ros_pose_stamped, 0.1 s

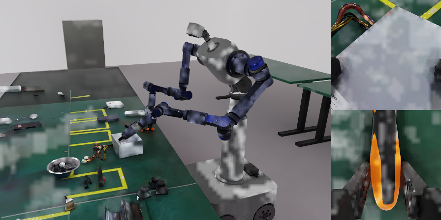R 475 -85 19, 10 0 -99, -8 -100 -1, 23. L 695 157 104, 51 -56 -65, -74 -68 0, 82. Camera 1000 1678 824, -32 -88 -34, -94 34 0
right_pose: {position: {x: 0.4746, y: -0.0849, z: 0.0191}, orientation: {x: -0.998, y: 0.038, z: -0.051, w: 0.002}}
right_gripper: {position: 0.0232}
left_pose: {position: {x: 0.6954, y: 0.1571, z: 0.1035}, orientation: {x: 0.832, y: -0.366, z: 0.382, w: 0.168}}
left_gripper: {position: 0.0820}

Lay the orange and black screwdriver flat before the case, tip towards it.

right_pose: {position: {x: 0.4747, y: -0.0851, z: 0.0192}, orientation: {x: -0.998, y: 0.038, z: -0.052, w: 0.002}}
right_gripper: {position: 0.0000}
